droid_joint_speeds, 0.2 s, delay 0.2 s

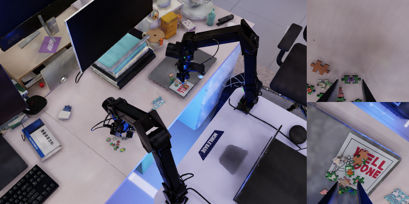R joints 20 105 76 -60 -1 169, 315 -182 63, 0 0 -100, -52 85 1, 22. L joints -13 112 78 -53 -2 49, 349 221 20, -1 1 -100, -89 -45 0, 29. Camera -120 610 1219, 33 -43 -84, -79 -61 0

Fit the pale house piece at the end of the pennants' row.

[0.00, 0.00, 0.00, 0.00, 0.00, 0.00, 0.74, 0.00, 0.00, 0.01, -0.01, 0.00, 0.00, 0.66]
